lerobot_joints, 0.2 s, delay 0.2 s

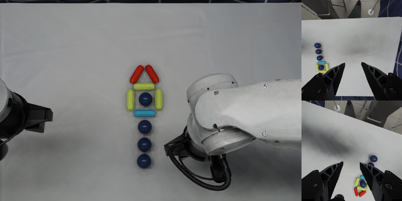R joints 21 -50 -36 -125 -12 -24 59, 281 -96 126, -2 0 -100, -28 96 0, 44. L joints -26 -17 28 -126 3 -39 -80, 306 238 196, 0 0 -100, 0 100 0, 45. Camera 148 -4 847, 31 1 -95, 0 -100 -1
{"right_j1.pos": 21.4, "right_j2.pos": -49.7, "right_j3.pos": -36.2, "right_j4.pos": -125.5, "right_j5.pos": -11.6, "right_j6.pos": -23.5, "right_j7.pos": 59.5, "right_grip.pos": 56, "left_j1.pos": -25.5, "left_j2.pos": -16.8, "left_j3.pos": 27.7, "left_j4.pos": -125.6, "left_j5.pos": 3.5, "left_j6.pos": -39.5, "left_j7.pos": -80.2, "left_grip.pos": 56}

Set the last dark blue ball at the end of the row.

{"right_j1.pos": 28.9, "right_j2.pos": -38.1, "right_j3.pos": -38.2, "right_j4.pos": -127.9, "right_j5.pos": -11.2, "right_j6.pos": -32.6, "right_j7.pos": 61.7, "right_grip.pos": 55, "left_j1.pos": -25.5, "left_j2.pos": -16.8, "left_j3.pos": 27.7, "left_j4.pos": -125.6, "left_j5.pos": 3.5, "left_j6.pos": -39.5, "left_j7.pos": -80.2, "left_grip.pos": 55}
